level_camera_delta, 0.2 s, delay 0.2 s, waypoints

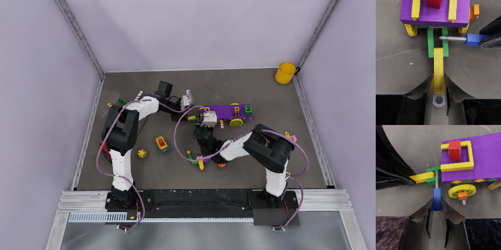R 19 893 498, -12 30 95, 97 22 6, 11. L -46 913 558, 77 63 7, 9 0 -100, 14. Camera 954, -4 87 49, 100 4 0

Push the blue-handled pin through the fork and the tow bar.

R488517500494490496489 L498501501501499500486
